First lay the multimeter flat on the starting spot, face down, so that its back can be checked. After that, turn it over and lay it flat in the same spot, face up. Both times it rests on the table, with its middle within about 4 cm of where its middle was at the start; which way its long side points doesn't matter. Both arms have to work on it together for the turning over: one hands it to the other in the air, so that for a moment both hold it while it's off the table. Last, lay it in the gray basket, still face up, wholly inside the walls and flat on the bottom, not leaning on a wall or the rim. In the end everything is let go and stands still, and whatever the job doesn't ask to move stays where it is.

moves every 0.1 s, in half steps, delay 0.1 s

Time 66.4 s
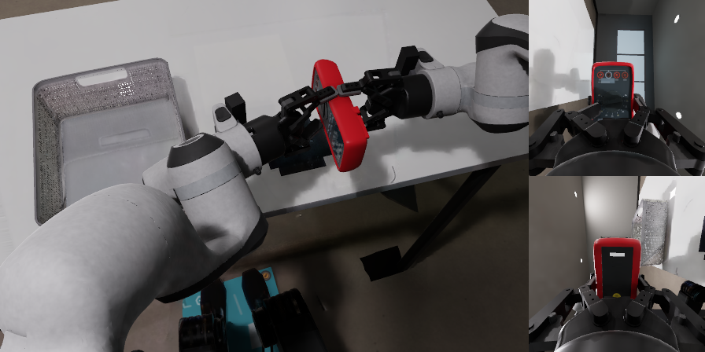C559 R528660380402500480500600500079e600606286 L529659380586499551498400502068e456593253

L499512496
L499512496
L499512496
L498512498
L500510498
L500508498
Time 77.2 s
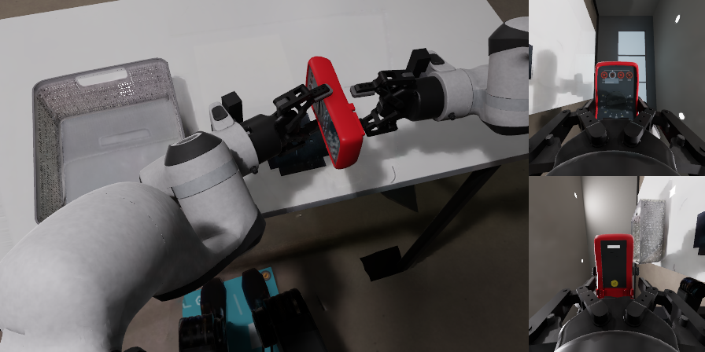C559 R533661379402500480500600498085e601607285 L527660382585501552500400501082e456593253

R581454535 L514508493499504504490
R570444535506498499500 L513512497498504508490
R563438533506496499500 L509514498498504510490
R561434533506496499500 L505520505498504518490
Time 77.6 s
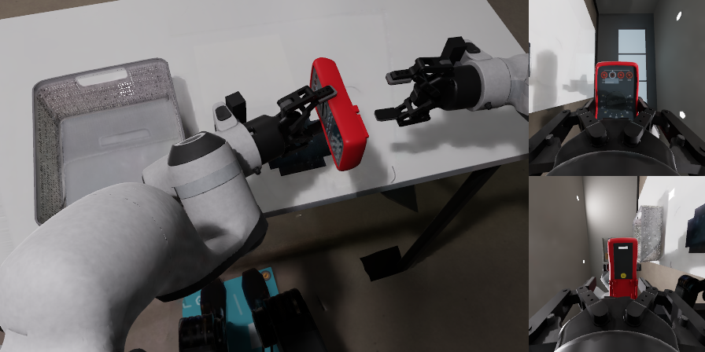C559 R548654381402499482500600498085e605608284 L529660380586502551501400501082e456593253

R565432532 L502522511499506526490
R565434532 L501522515500506531490
R567434532 L500524518499508535490
R569434532 L502526521499508536490
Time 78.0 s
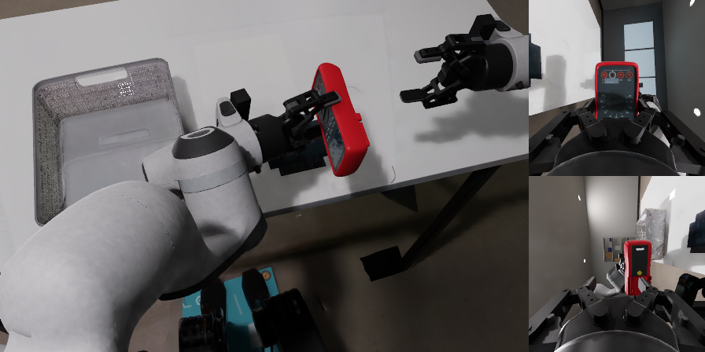C559 R557644383402500481500600498085e607608283 L530663380587512548514401500082e457593253

R563440531 L502528521499506535490
R555446530 L503532525500506539490
R547454528 L503540527501508543490
R530470524 L504546529500510549490
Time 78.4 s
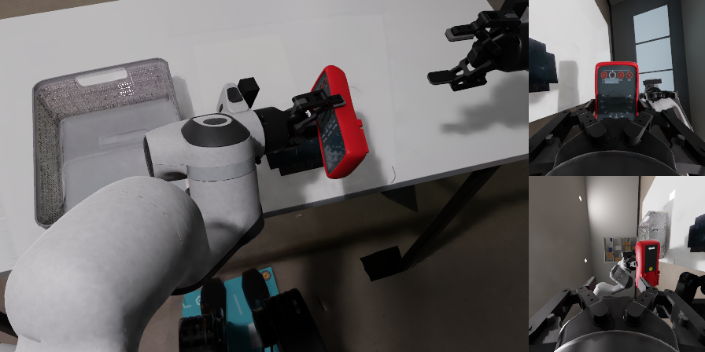C559 R566635385402500481500600498085e609611284 L530666381585528544532405498082e459593253

R516484522 L505548534500510551490
R507492518 L505550538500510551490
R501496516 L507550538502510551490
R499496516 L504552540502510551490
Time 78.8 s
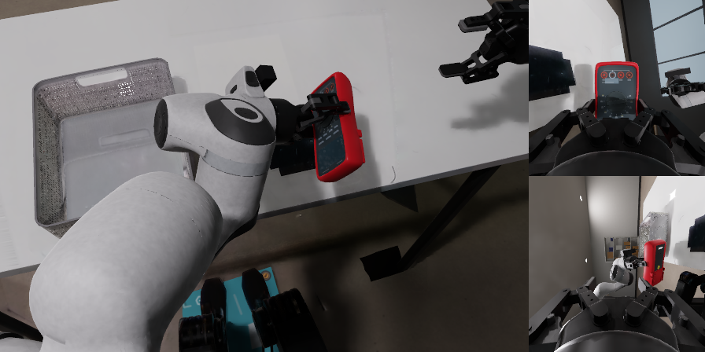C559 R569632386402499481500600498085e610613285 L531671382578550538555417495082e463594254

R499494514 L504552540504508552490
R500490508 L504552542504508552490
R503488505 L504552542504508552490
R504490501 L504552542503510554490
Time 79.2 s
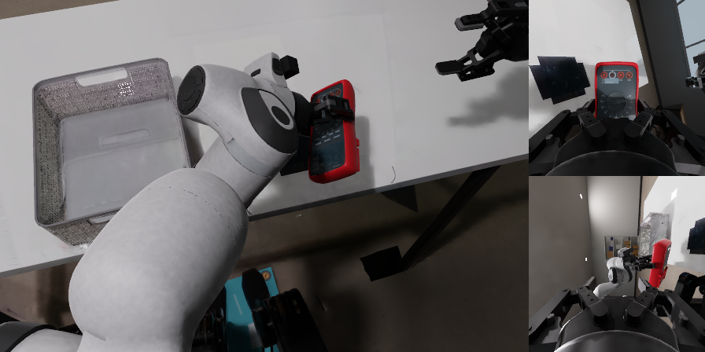C559 R569633388402500479500600500085e610616287 L531677383565568533575434490082e468597255

R502494498 L504550542505510554490
L504550542505510554490
R499502496 L507550538504510552490
R499502496 L505552538501512553490
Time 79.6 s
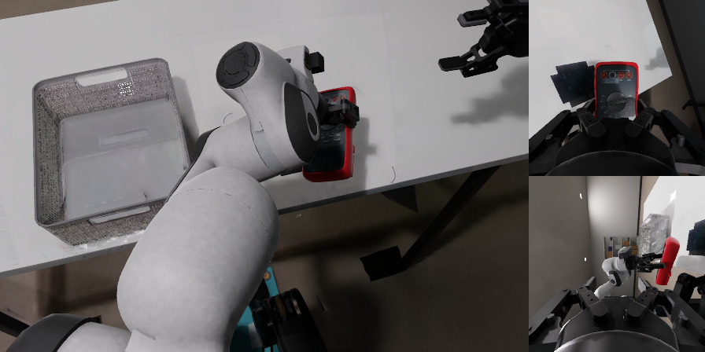C559 R569631388402501480500600501085e610616287 L531683386546583531589457483081e474601257

R499502496 L503550537501512553490
R498502498 L502554539503512554490
R498502498 L502556539503512554490
R498502498 L503576535503510546490
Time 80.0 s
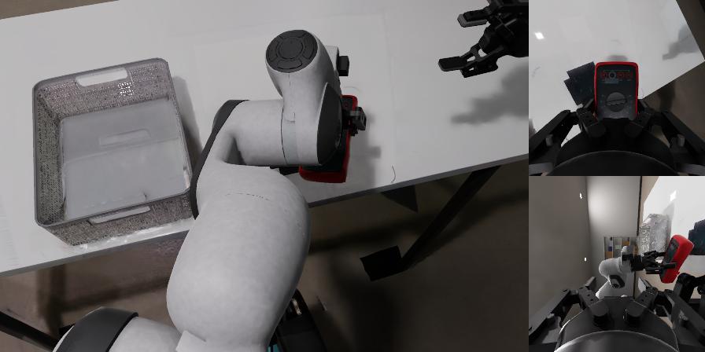C559 R569631388402501480500600501085e610616287 L532689388526592529595480477081e481607259

L501592533502508539490
L500590531502504529490
L496598528502502521490
L495598524503500513490
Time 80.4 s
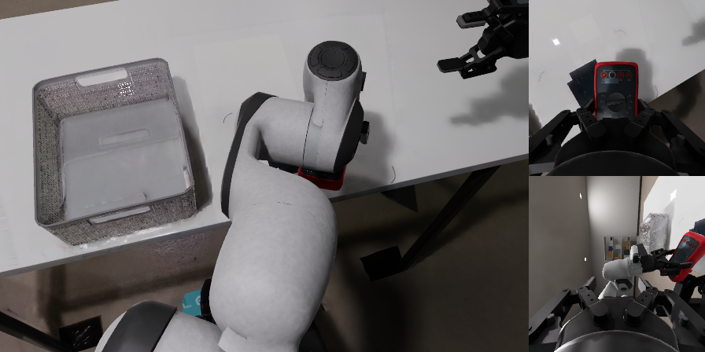C559 R569632388402500479500600500085e610616287 L533699390512595528596496473081e487616262

L493578523504500509490
L493574523505500507490
L498572522505500505490
L500554522505500503490
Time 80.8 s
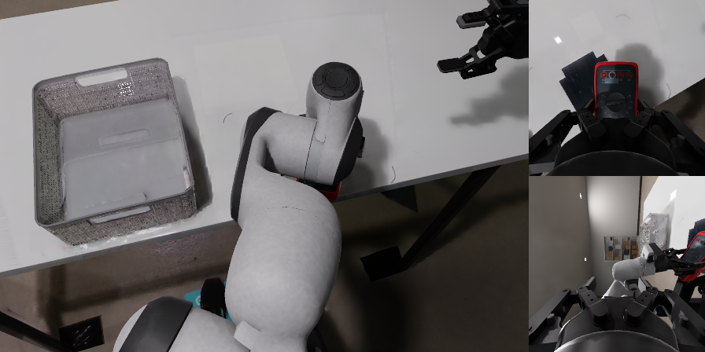C559 R569632388402500479500600500085e610616287 L532711390509596527596499473081e489621265

L500546522505500503490
L502540521
L502528519
L502520519
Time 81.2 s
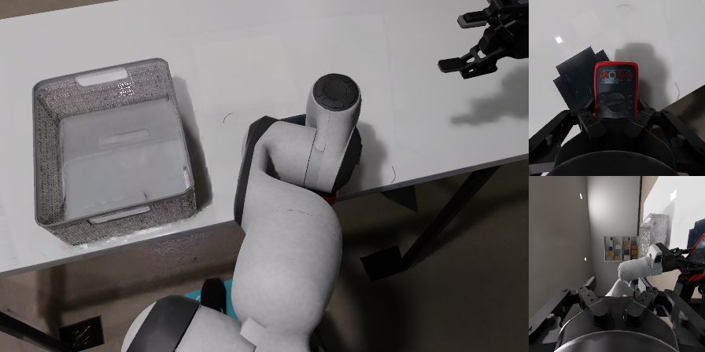C559 R569632388402500480500600500085e610616287 L532717390508596527596500473081e490624266

L502514519
L502512519
L500512518506500499514
L501512516
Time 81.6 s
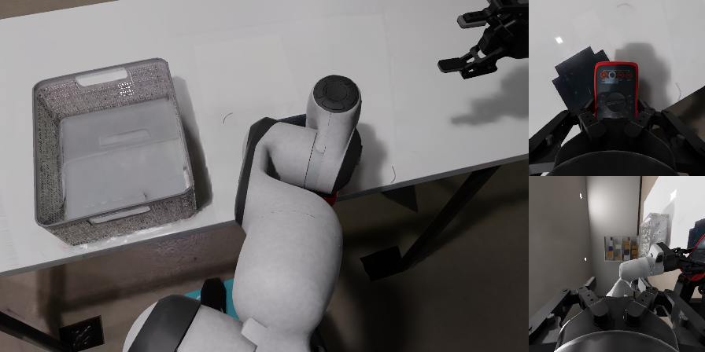C559 R569632388402500479500600500085e610616287 L532717391508596528596501472081e490625266

L499512514
L498512508
L499500504
L500490502
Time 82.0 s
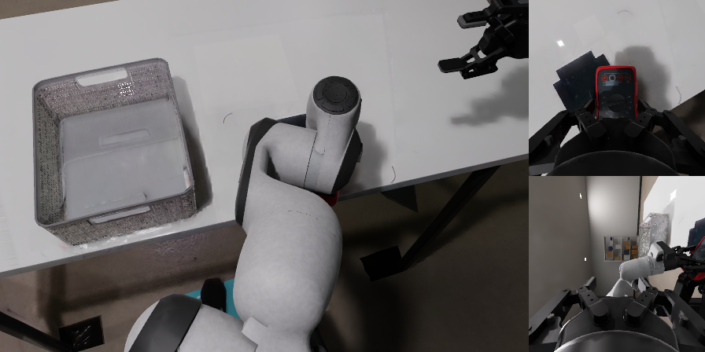C559 R569632388402500479500600500085e610616287 L533717393508595530596501473085e490626266

L500480500498502500500
L498482498
L497482493
L496484489494502501500
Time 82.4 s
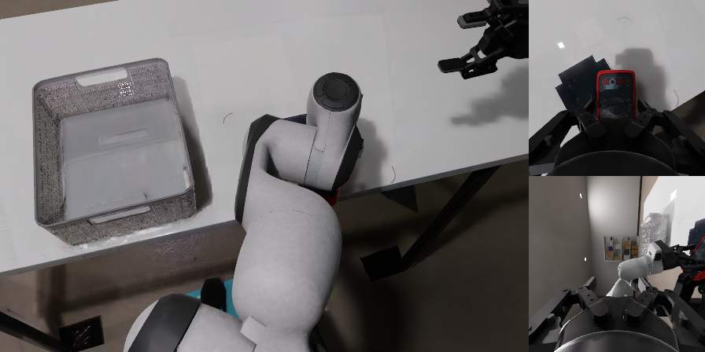C559 R569632388402500479500600500085e610616287 L533715394509594532596500473085e490626267

L497482485493502503500
L497480485491502502500
L495478483491502502500
L493480482493502503500
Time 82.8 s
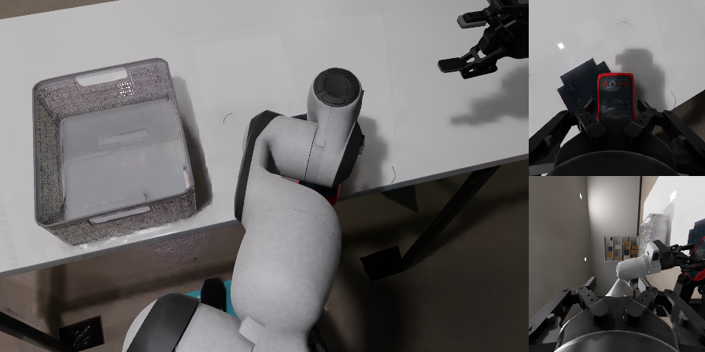C559 R569632388402500480500600500085e610616287 L533713395509594532596500472085e490626267

L493486482493502503500
L492490480493502503500
L492492480493502503500
L492494480493502503500
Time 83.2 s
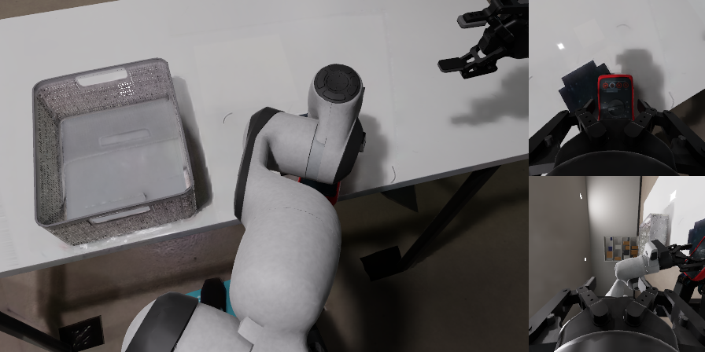C559 R569632388402500480500600500085e610616287 L534712395509594532596500472085e489626267

L492494480493502503500
L492494480493502503500
L493494484
L495496487
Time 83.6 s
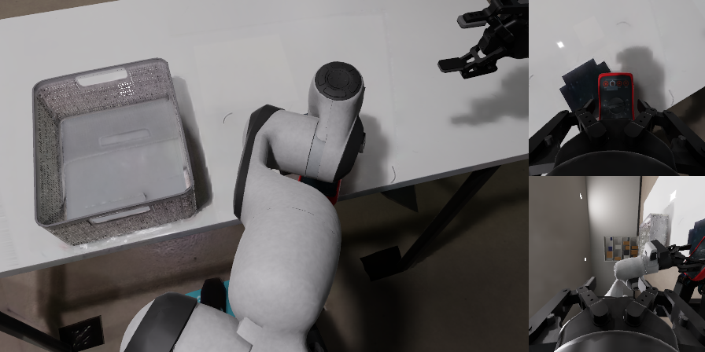C559 R569632388402500480500600500085e610616287 L533711394508595530596500472085e489625267

L496500491
L499504494
L501504496
hold
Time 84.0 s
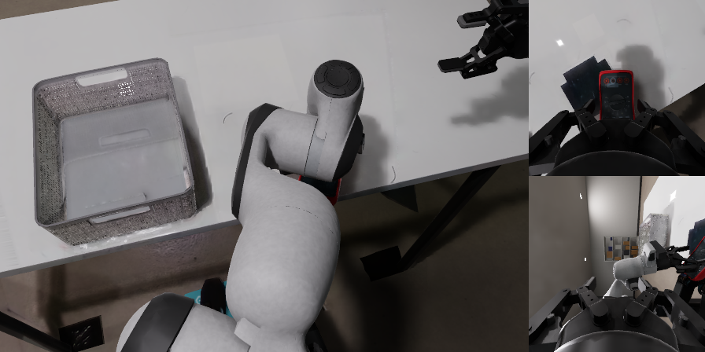C559 R569632388402500480500600500085e610616287 L533711393508595529596500472085e489624266

hold
hold
L501498504
hold
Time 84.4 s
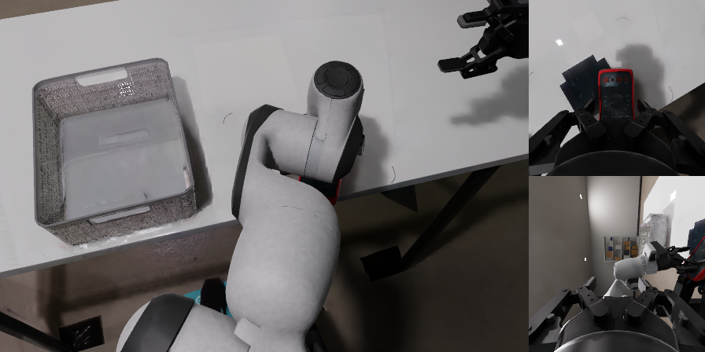C559 R569632388402500480500600500085e610616287 L533711392508596528596500471085e489624266

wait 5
L500504502500498498500
L500506500500496498500
L499510496500494498500
L499514494500492498500
L499518494500492498500
L501520494500492498500
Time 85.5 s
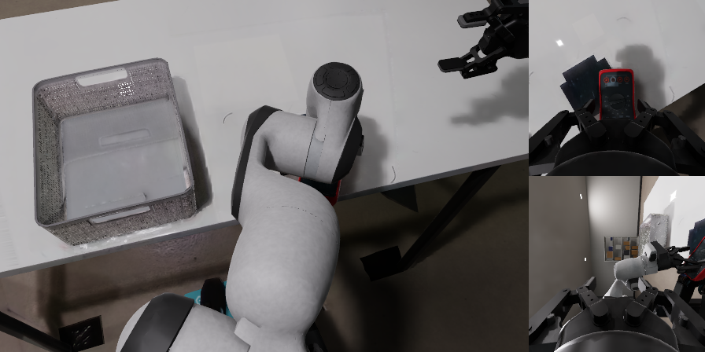C559 R569632388402500480500600500085e610616287 L532712392508595529596500472085e489624266

L503520495500492498500
L505520495500494498500
L505522497500494498500
L505524497500494498500
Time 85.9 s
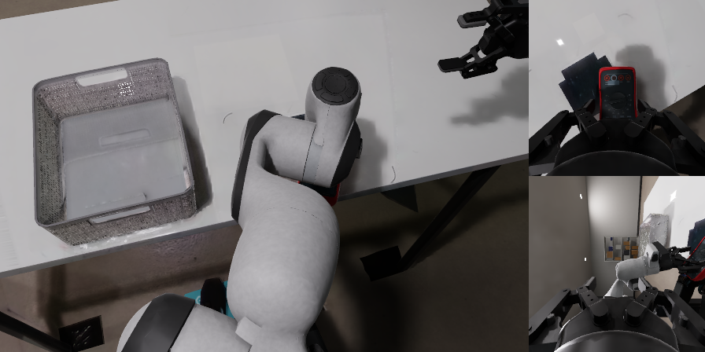C559 R569632388402500480500600500085e610616287 L532713392508595529596501472085e489624266

L506524499500494498500
L506526499500494498500
L508526502500494498500
L508528502500494498500
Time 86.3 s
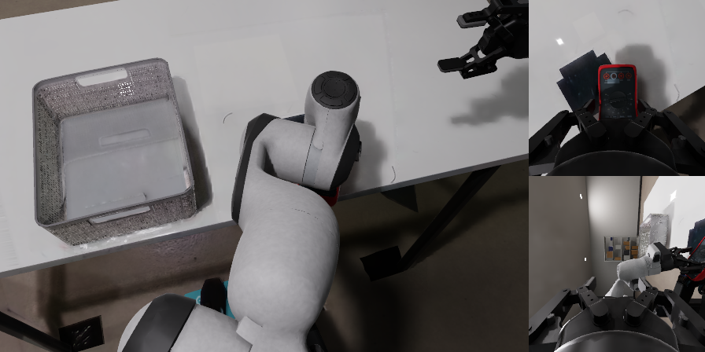C559 R569632388402500480500600500085e610616287 L532715391508595529596500472085e489624266

L505528503500494498500
L504528503500494498500
L504524503500494498500
L503522505500494498500
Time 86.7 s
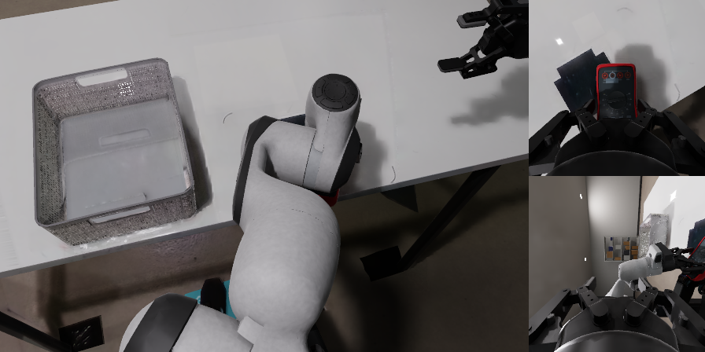C559 R569632388402500480500600500085e610616287 L532716391508595529596500472085e489624266

L501518504500494498500
L501518504500494498500
L501516504
L501512504
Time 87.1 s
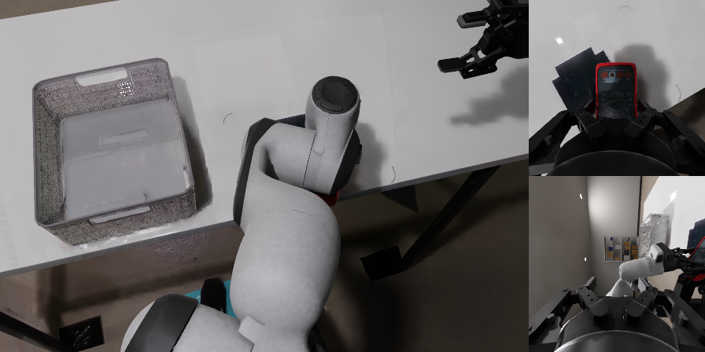C559 R569632388402500480500600500085e610616287 L532718391508595529596500474085e490625266

L501504504
L501496504
L501492504
L501492504
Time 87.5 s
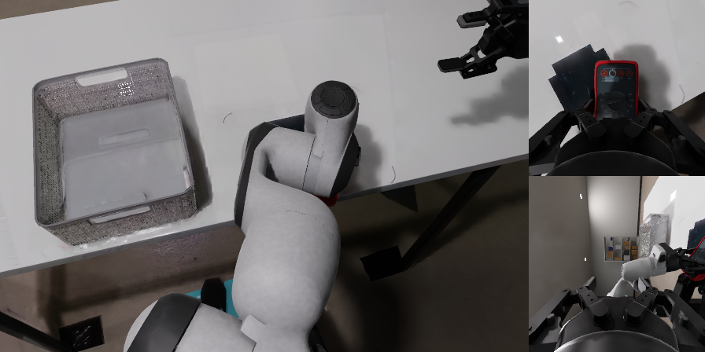C559 R569632388402500480500600500085e610616287 L532720391508595529597499475085e490626267

L502492502
L502496500
hold
hold
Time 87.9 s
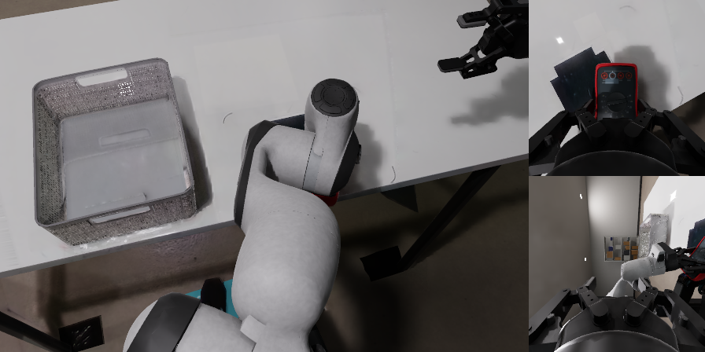C559 R569632388402500480500600500085e610616287 L532719392508595530597499475085e490626267

hold
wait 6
L500500500500500500460
L500500500500500500460
L500500500500500500460
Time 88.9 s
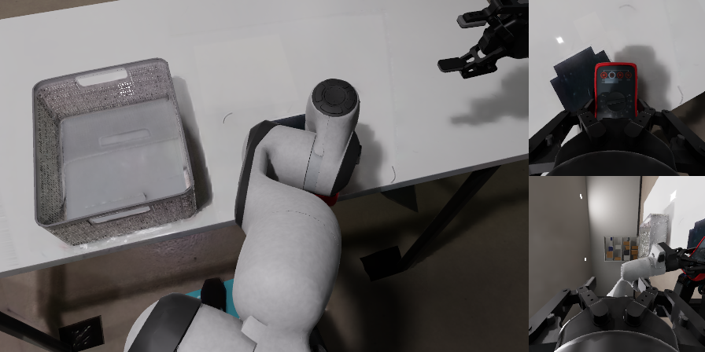C559 R569632388402500480500600500085e610615287 L532719391508595529597500475082e490626267

L500502500500500500460
L500502500500500500460
hold
L500482500
L500464500
L475428501500498500490
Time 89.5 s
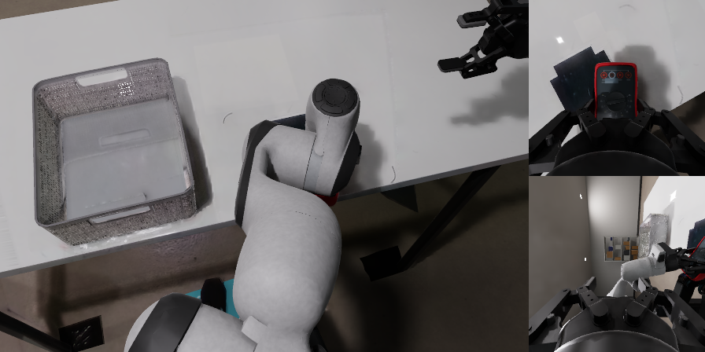C559 R569632388402500480500600500085e610615287 L532719391508595529597500475081e490626266

L451392500500494500490
L414372499500490500490
L385366495500488500490
L364376485498486498490
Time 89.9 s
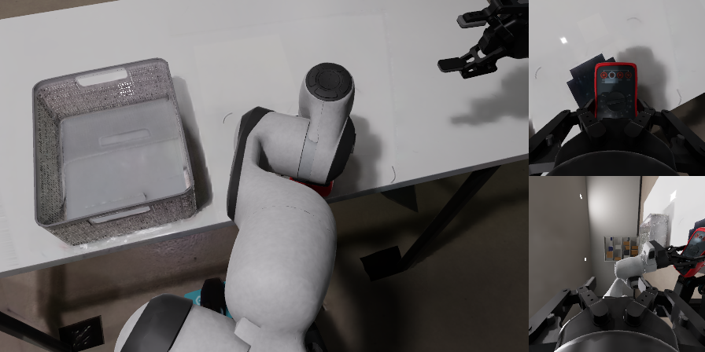C559 R569632388402500480500600500085e610615287 L528712393506595530597501477081e489623266

L353388478498488498490
L353396472498490500490
L357398469498492500490
L376408467498494500490
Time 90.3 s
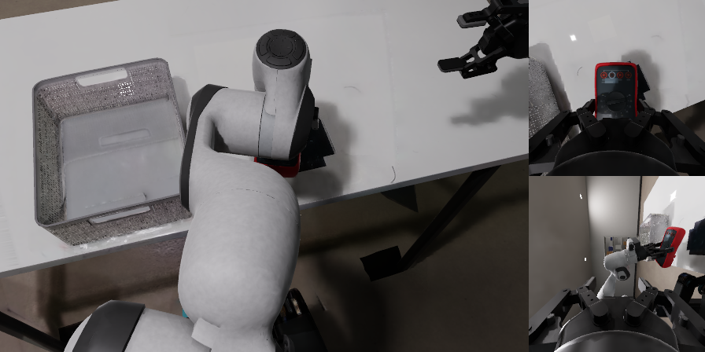C559 R569632388402500480500600500085e610615287 L505695396504595531599500488081e481611262

L394418468498496500490
L406426469498498500490
L436444473
L434450474500500500490
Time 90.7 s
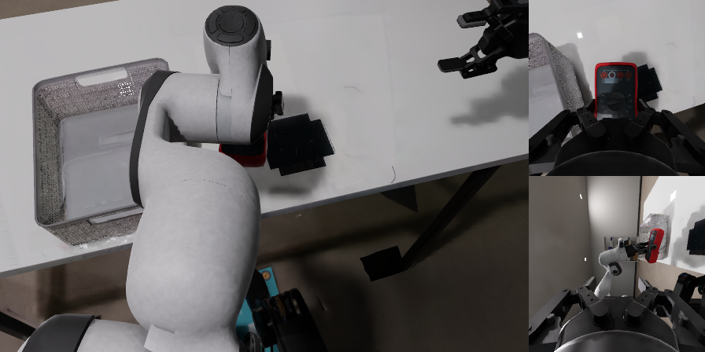C559 R569632388402500480500600500085e610615287 L489685395502595531600500494081e475604259

L427454477500500500490
L415452479500498500490
L427456479
L420458480500500500490
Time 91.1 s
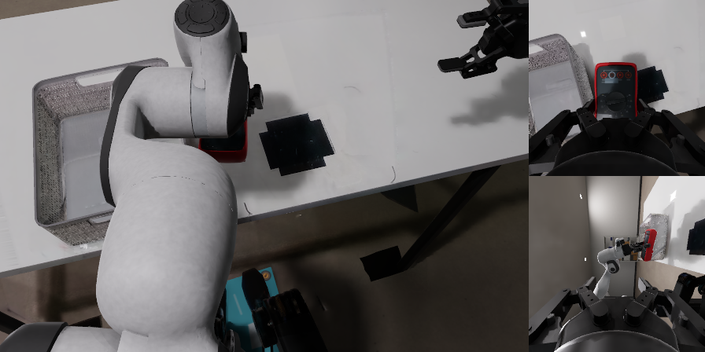C559 R569632388402500480500600500085e610615287 L479681394501595531600500498081e472601258

L418460479500500500490
L411464478500498500490
L427468479
L423472478500500500490
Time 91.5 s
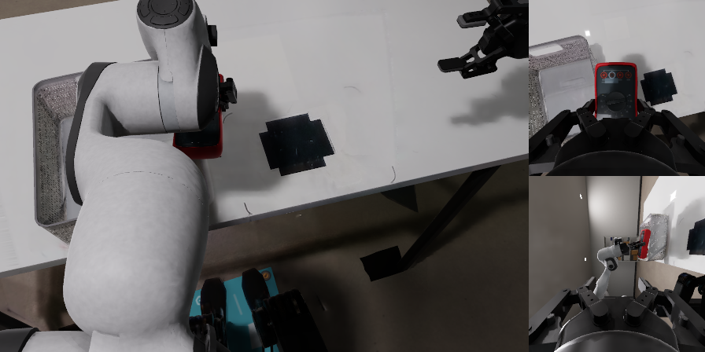C559 R569632388402500480500600500085e610615287 L467678394500595531600500502081e468599258

L420474480500498500490
L412478480500498500490
L429478479
L426480481500500500490
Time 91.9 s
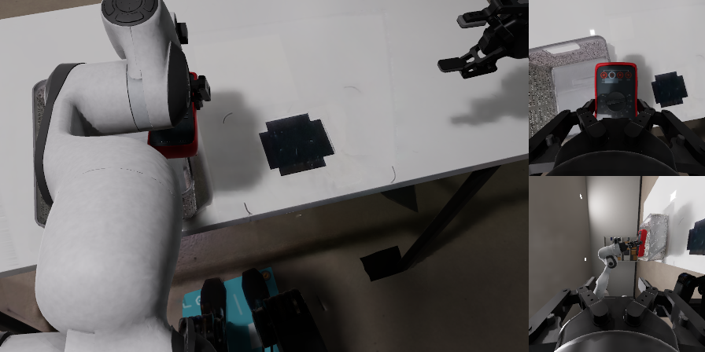C559 R569632388402500480500600500085e610615287 L454677394498595531600500507081e464598258

L424478481500498498490
L416478483500498498490
L432480482
L428484483501500496490
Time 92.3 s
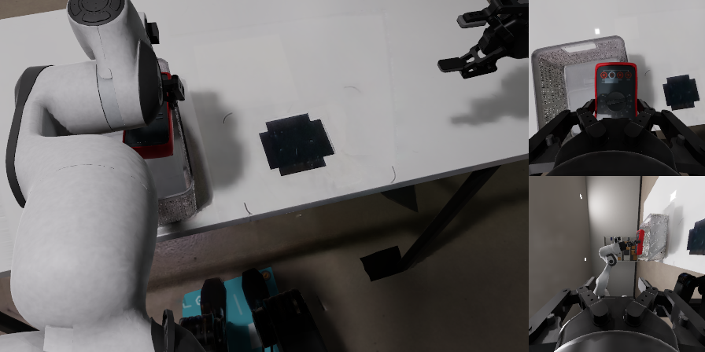C559 R569632388402500480500600500085e610615287 L444677394496595530599501510081e462598258

L426490485501498496490
L419494486501498496490
L439494488
L443514490502500498490
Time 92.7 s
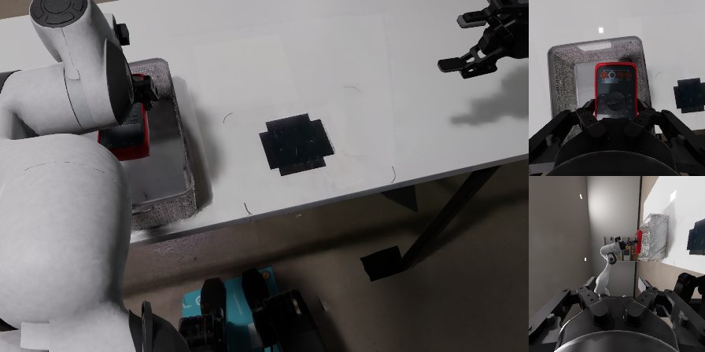C559 R569632388402500480500600500085e610615287 L431677393495595530599501515081e458598259

L446534493502500498490
L449544498
L457562501
L466574505506502501490
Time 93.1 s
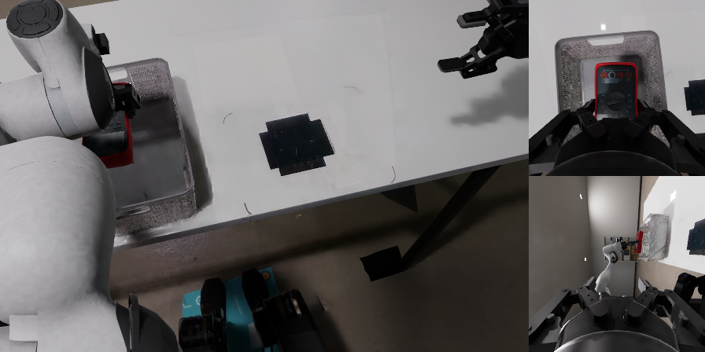C559 R569632388402500480500600500085e610615287 L422682391495596528598500518081e455600261

L480564506506504499490
L493568507506504499490
L499570506506506499490
L499554506508506500490
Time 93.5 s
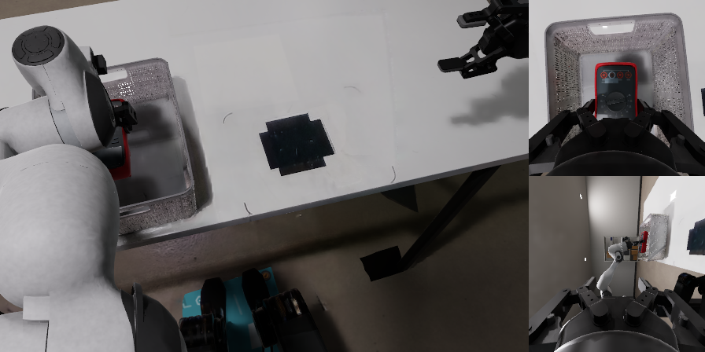C559 R569632388402500480500600500085e610615287 L419695391494596528598500519081e455603264

L499560506506506499490
L499566506506506499490
L499552506506506499490
L499554506508506502490
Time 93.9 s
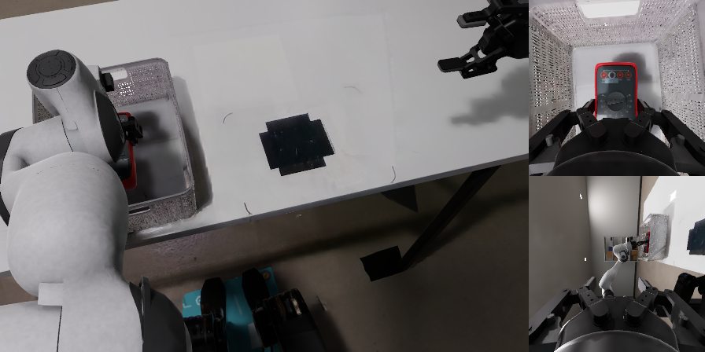C559 R569632388402500480500600500085e610615287 L419706391495596527598500519081e455607268

L499556506508506502490
L499546506508506500490
L499534506506506499490
L497514505506506499490
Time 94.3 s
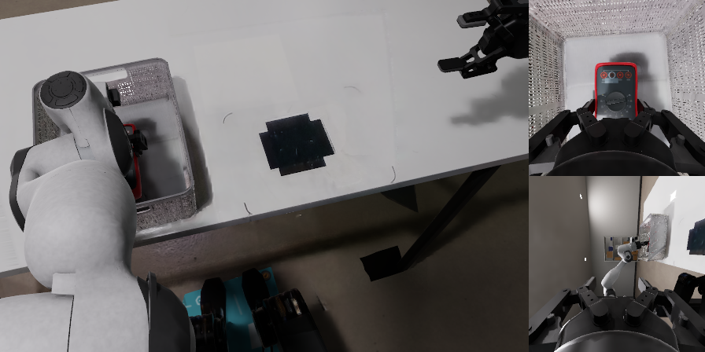C559 R569632388402500480500600500085e610615287 L419716391494596528598500519081e455611270

L498496508506506499490
L499492506506506499490
L499492506506506499490
L499490506506506499514
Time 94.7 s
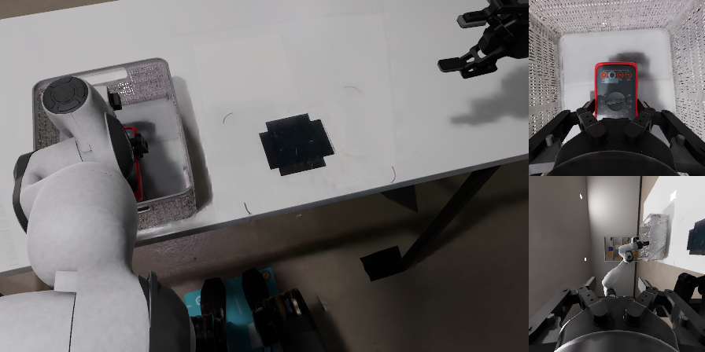C559 R569632388402500480500600500085e610615287 L419718391494596528598500519081e455612271

L499490506506506499500
L499490506506504501500
L500490500
L503478496
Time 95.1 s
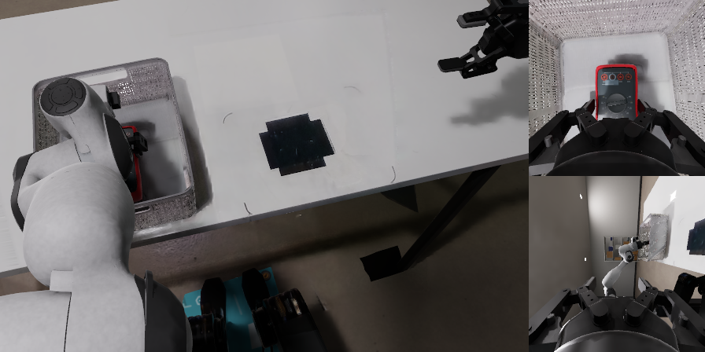C559 R569632388402500480500600500085e610615287 L418717392494595531598500517085e454612271

L504464493
L504446491
L505434487
L504408482494502499500
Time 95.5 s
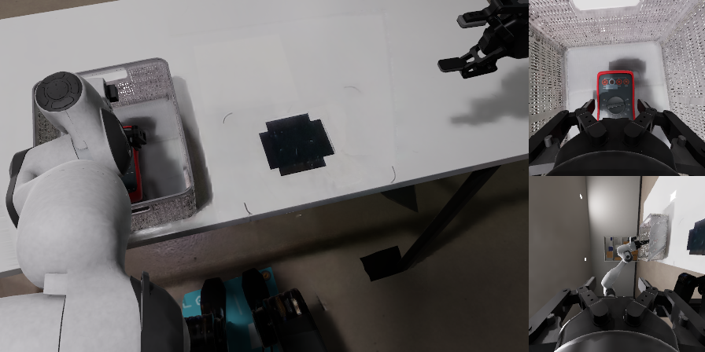C559 R569632388402500480500600500085e610615287 L419712394495594534599499517085e454610270

L500388478492500500500
L500368478492500500500
L500358478491498502500
L502380480491496502500
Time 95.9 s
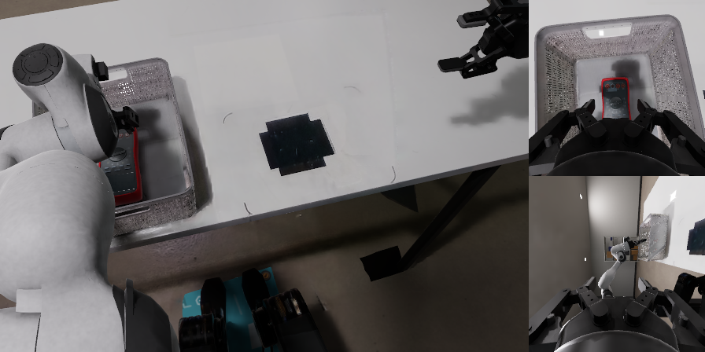C559 R569632388402500480500600500085e610615287 L418698394496594534599498515085e453604265

L504408480491494502500
L504452482489494502500
L503488484489494504500
L500508488489494504500
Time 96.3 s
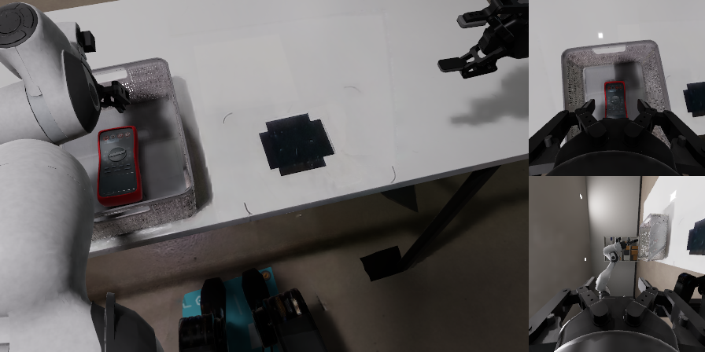C559 R569632388402500480500600500085e610615287 L419679393498594535599497514085e452598260

L500514488491494504500
L498514489491492504500
L498514489491492504500
L497512493493494505500
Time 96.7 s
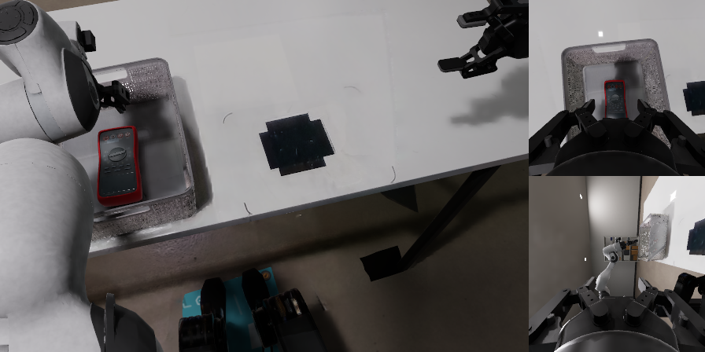C559 R569632388402500480500600500085e610615287 L419679392497594533599498514085e452598260

L498508498495496503500
L498504502
L497500504
L497498504
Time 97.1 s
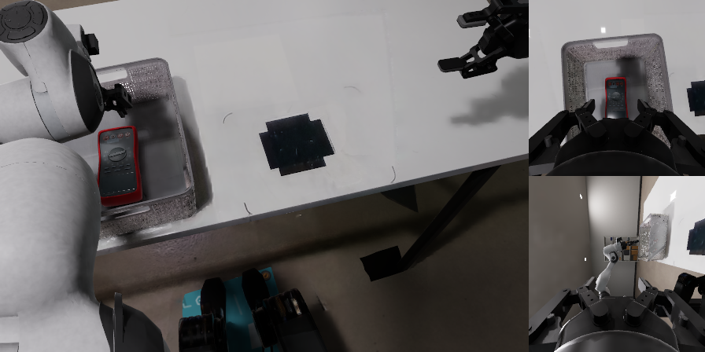C559 R569632388402500480500600500085e610615287 L419681391495595531599500517085e453598260

L497498504
hold
hold
hold
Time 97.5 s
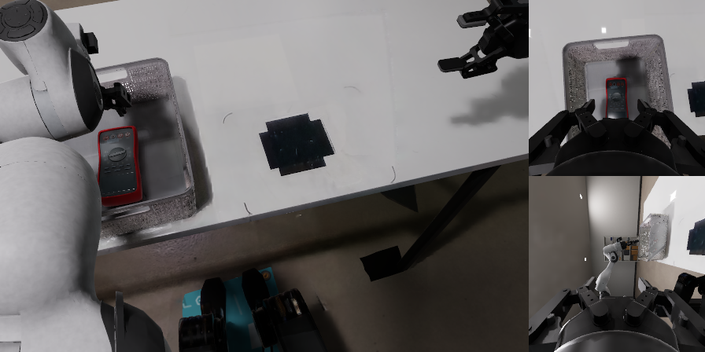C559 R569632388402500480500600500085e610615287 L419680392495595531599500517085e453599260

hold
hold
hold
hold
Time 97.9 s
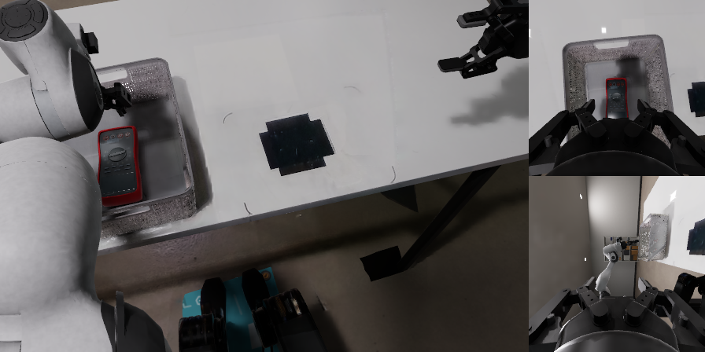C559 R569632388402500480500600500085e610615287 L419680392495595531599500517085e453599260

hold
hold
hold
hold
